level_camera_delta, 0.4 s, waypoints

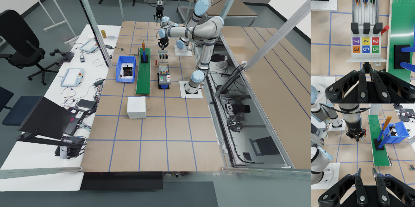R 69 680 1487, -2 88 -47, -100 0 3, 40. L 124 831 1230, 0 99 -10, -100 -1 -5, 15. Camera 1032, 4 87 49, 100 -5 0

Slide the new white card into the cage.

R500500500500500500499 L501560491499501500485
